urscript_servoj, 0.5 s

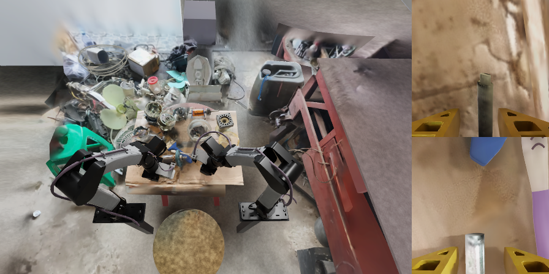R joints 45 94 42 -15 -8 -22, 211 -57 13, 16 38 -91, 93 -36 1, 31. L joints -36 86 38 -38 8 68, 173 161 13, -2 -14 -99, -97 23 -2, 26. Camera -184 -35 988, 50 -3 -87, -1 -100 2
servoj([0.7935, 1.6453, 0.7257, -0.2604, -0.1440, -0.3812]) # right
rq_move(172) # right
servoj([-0.6214, 1.4952, 0.6628, -0.6697, 0.1365, 1.1809]) # left
rq_move(183) # left

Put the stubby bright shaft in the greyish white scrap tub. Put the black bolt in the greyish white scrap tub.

servoj([0.7946, 1.6610, 0.7254, -0.2551, -0.1618, -0.3858]) # right
rq_move(201) # right
servoj([-0.6209, 1.5227, 0.6589, -0.6628, 0.1625, 1.1820]) # left
rq_move(204) # left
